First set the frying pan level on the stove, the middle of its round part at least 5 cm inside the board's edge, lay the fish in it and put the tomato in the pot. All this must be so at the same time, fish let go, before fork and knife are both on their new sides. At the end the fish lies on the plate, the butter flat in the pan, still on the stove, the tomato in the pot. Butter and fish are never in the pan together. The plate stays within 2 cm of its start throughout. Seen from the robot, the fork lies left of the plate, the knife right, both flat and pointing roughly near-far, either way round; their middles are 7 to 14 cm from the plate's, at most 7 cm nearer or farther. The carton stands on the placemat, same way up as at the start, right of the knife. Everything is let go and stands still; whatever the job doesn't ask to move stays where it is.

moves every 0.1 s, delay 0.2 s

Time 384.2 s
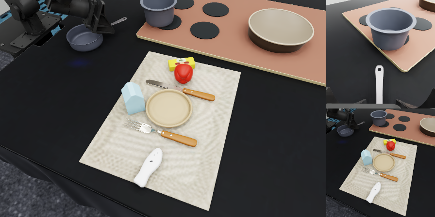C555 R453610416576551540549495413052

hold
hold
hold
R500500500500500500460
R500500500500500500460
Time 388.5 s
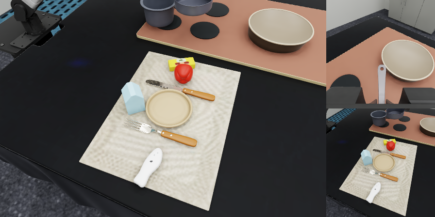C555 R546584416583549525532494406014

R515519498
R516512498500501495490
R517504499500500493490
R516501499500500493490
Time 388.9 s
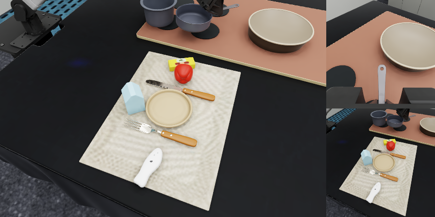C555 R547600416579556524531497405014

R514503499500500494490
R512505500500500495490
R510504500500500496490
R508501500500500496490
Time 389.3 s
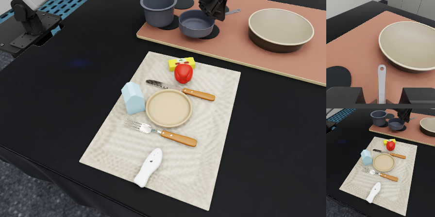C555 R550603416581554524531496405014

R507502500500500496490
R507504500500500497490
R505508500
R505509500
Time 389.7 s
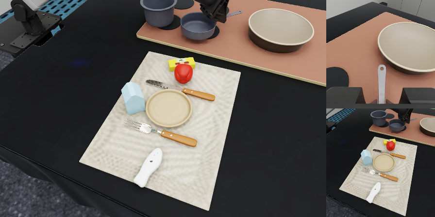C555 R551605416582552524531495405014

R504507501
R504506501
R503504501
R503503500
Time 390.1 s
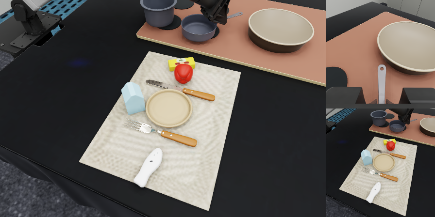C555 R552606416582551524531495405014

R503503500
R503503500
R502502500
hold
R502497500
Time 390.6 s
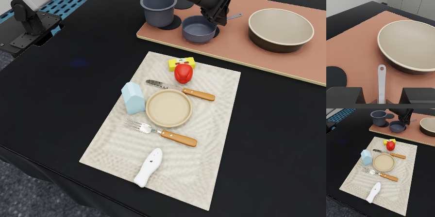C555 R552608416582551524531495405014

R501497500
R501497500
R501497500
R500498500
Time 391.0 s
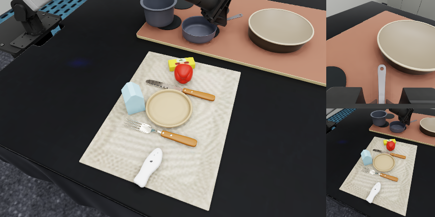C555 R552608416583551524530495405014

R500498500
R500498500
R500498500
R500498500
R500498500
hold
R500498500
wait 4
R500498500
R500498500500500500540
R500498500500500500540
R500498500500500500540
R500498500500500500535
R500499500500500500516
R500499500500500500510
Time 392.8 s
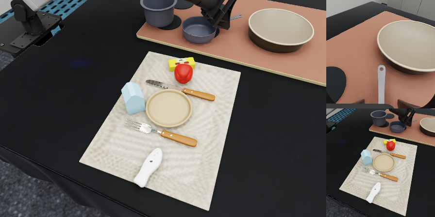C555 R552608416583551524530495405061

hold
hold
hold
hold
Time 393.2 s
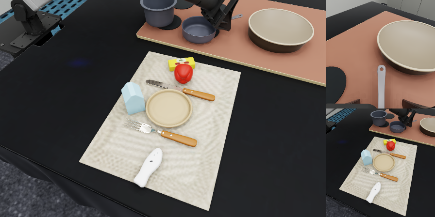C555 R552608416583551524530495405074

hold
R498482500
R496465500
R491449498500504500500
R485440496500508501500
R482451482501513503500
R483456469501515502500
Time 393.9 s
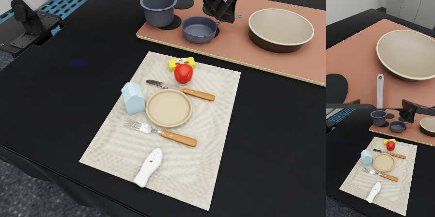C555 R553599415584549523529494404074

R487466469500513501500
R488478461500514501500
R487486450500516502500
R486488441500517501500
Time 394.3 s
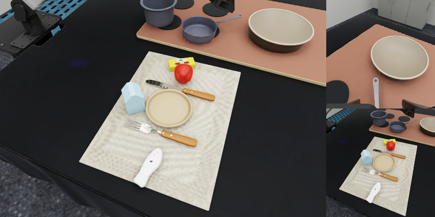C555 R551589412586549515520495402074

R483488437500519501500
R480487439500519501500
R480487444500519500500
R479485447500519498500
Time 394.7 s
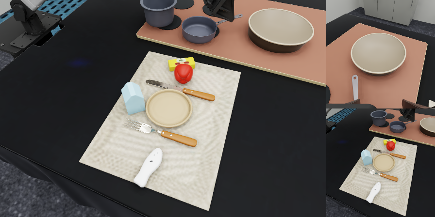C555 R548589397586550502505495400074

R479485448499519497500
R478484448499519497500
R478482445499520496500
R476482445499521496500
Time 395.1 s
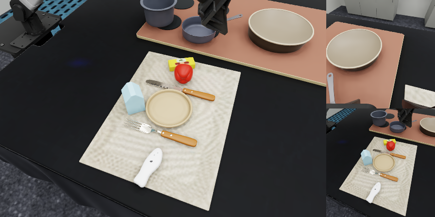C555 R542590384584552487488495401074

R475483447499520496500
R473483448499520497500
R472484449499520497500
R472485451499520497500
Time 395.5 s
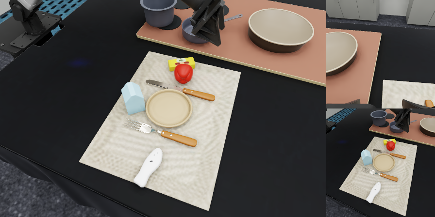C555 R536589370581551472471495405074

R469486451499520497500
R467486451498521497500
R467486453498520497500
R466485453498520497500
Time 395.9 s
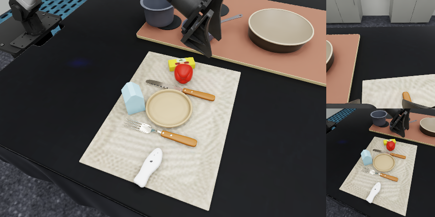C555 R529589357575551458454494411074

R465485453499520497500
R464486455499520497500
R461487455499520497500
R459488456499520498500
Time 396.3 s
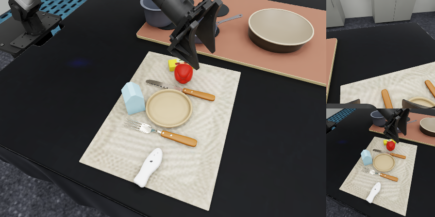C555 R520588345567550445439494421074

R459487458499520498500
R458487458499519498500
R455488460499519498500
R454489461499519498500
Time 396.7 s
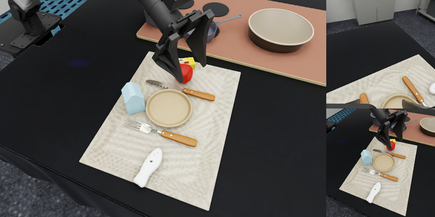C555 R511588334557549434426494433074

R453489462499519498500
R453488462498518498500
R453489464498518498500
R455493464498517498500
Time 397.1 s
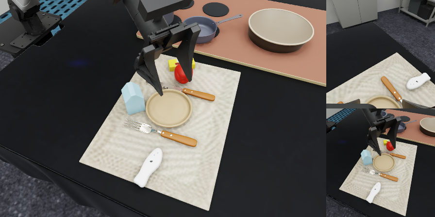C555 R500588323545549425416494446074

R456497463499517498500
R462499469499515498500
R473510472499512499500
R483519476499510499500
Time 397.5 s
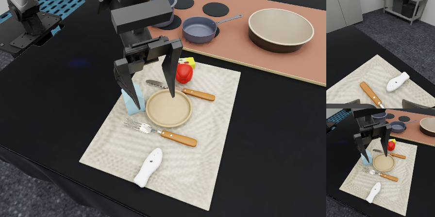C555 R489588313533548419409495459074

R491527479500507500500
R494535480501506501500
R493538481502505502500
R492533482501505502500
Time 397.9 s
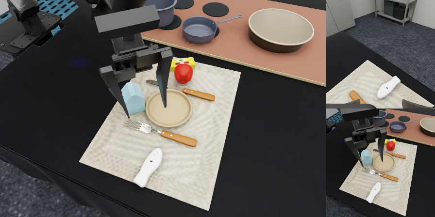C555 R485588308528545415406496467074

R492523483500504501500
R494516483499503500500
R494513484499503499500
R494515484
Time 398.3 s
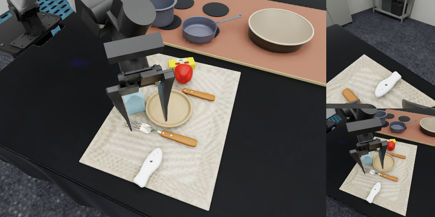C555 R485597306526547416405495468074

R493518485
R493520486
R492519488
R492516489
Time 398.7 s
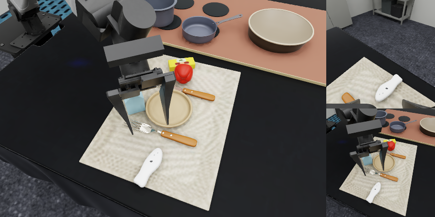C555 R486597304526546415405496469074

R492513490
R492512490
R492512490
R492512491
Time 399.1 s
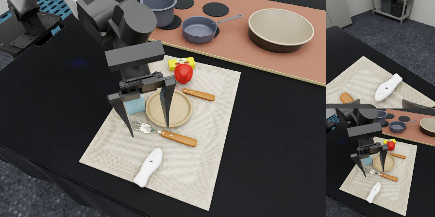C555 R486599304526546415405496469074

R492512492
R494509495
R498505499
R501501502
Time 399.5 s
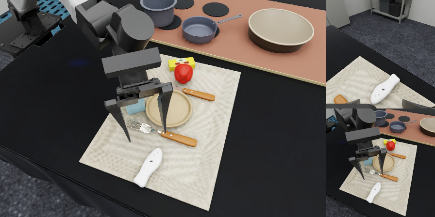C555 R484601301524546415404496471074

R502500502
R502500503
R502501503
R502501503
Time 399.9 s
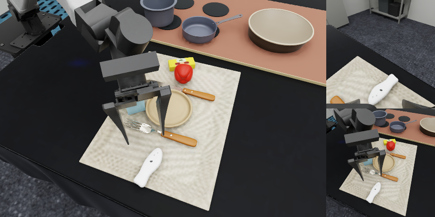C555 R483602301524546414404496471074

R501501502
hold
R503505491498504500500
R506508482496508499500
R507513476496510499500
R503517477498509500500
R498513486500507501500
R495514492501505502500
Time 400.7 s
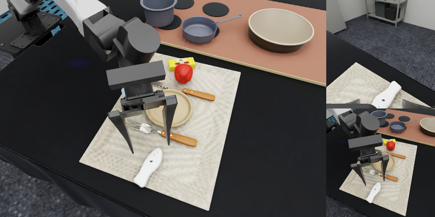C555 R486604295520541411403497476074

R494513494502503502500
R495513493501503502500
R495515493502502502500
R493516493502502502500
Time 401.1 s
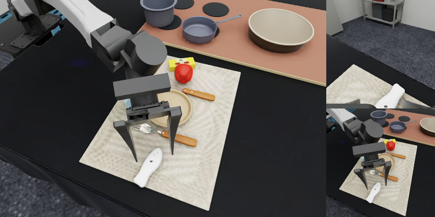C555 R488607293518540410402497479074

R492514494502502502500
R491512494502502502500
R492509492501502502500
R493508492
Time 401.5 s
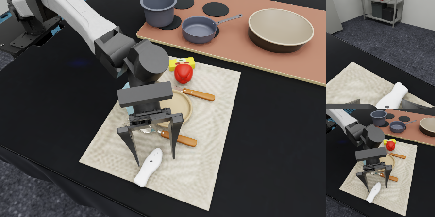C555 R488611292517541410402496479074

R493507492
R492506494
R493504495
R492502496
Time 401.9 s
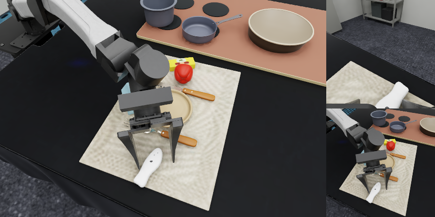C555 R488613291517541410402496480074

R492502496
R493502496
R493502496
R494503498
R496504500
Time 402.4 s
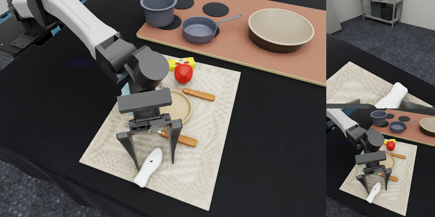C555 R488613290517540410402497480074

R498504502
R500503502
R501502502
R501501501
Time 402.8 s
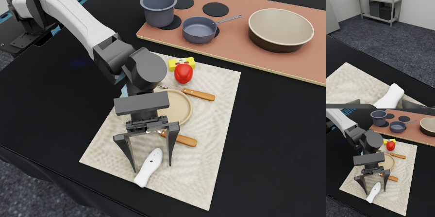C555 R486613289515541410402496481074

hold
R502499501
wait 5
R501499500500500499460
R501499500500500500460
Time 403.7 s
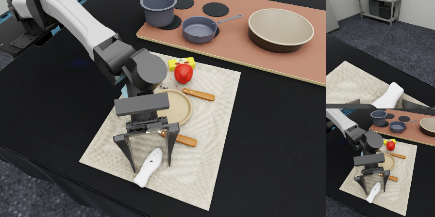C555 R486614289515542410402495482074

R501499500500500500460
R501500500500500500461
R499501501501500500469
R499501500501500500470
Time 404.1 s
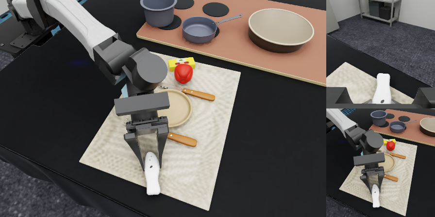C555 R486614289515541410402495482032

R500501501500500500470
R499484503
R498466504
R498447508500497499490
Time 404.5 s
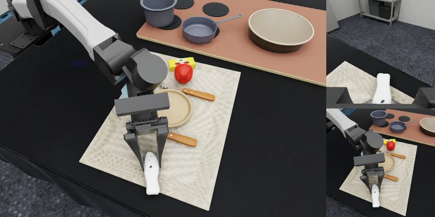C555 R486614289515542410402495482032

R499426511499493499490
R501427509498494498490
R515423518497489495490
R526429528497486495490
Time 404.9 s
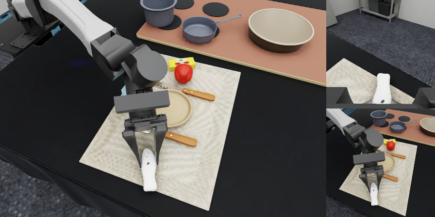C555 R484611291514545412402492480032

R534445539498483496490
R539457547499481497490
R539467549499481497490
R536470546498481496490
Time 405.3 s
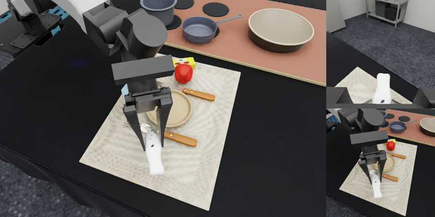C555 R489598296522544413404493473032

R532468543497482495490
R529462539496483493490
R530455539495482491490
R532451541495481489490
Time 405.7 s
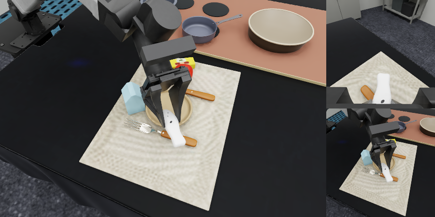C555 R499601311533549419410490457032

R532451543495481489490
R531453545495481489490
R530456547495481490490
R527459547496481491490
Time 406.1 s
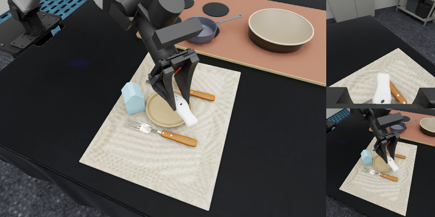C555 R505599322545549425417491444032

R525460547496480491490
R524460548497480491490
R522459548497480490490
R522458549497480490490
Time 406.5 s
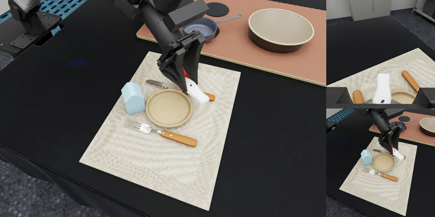C555 R512599335556549434427491432032

R520459551497480490490
R519459551497481490490
R517460552497481490490
R516461553497480491490
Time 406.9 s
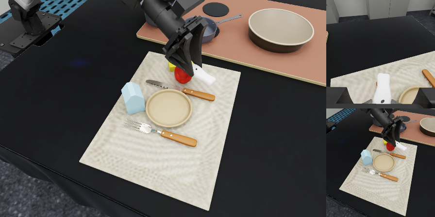C555 R517598348566550444439493421032

R514461552497481491490
R512461552497481491490
R510462553498481490490
R509462552498481490490
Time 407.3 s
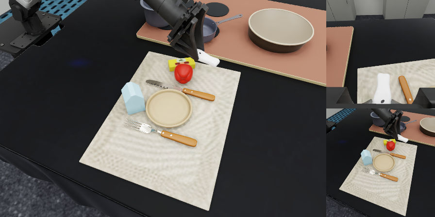C555 R521597363575550455452493412032

R508462553498482490490
R507462554498482491490
R505463554499482491490
R503465554499483491490
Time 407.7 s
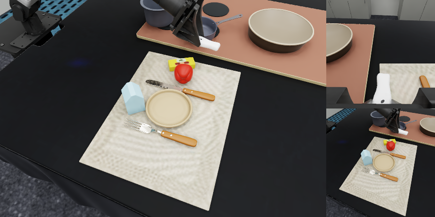C555 R524596377581549467466494406032

R502468554499483491490
R501470552499484491490
R502479548499485491490
R502484541500487491490
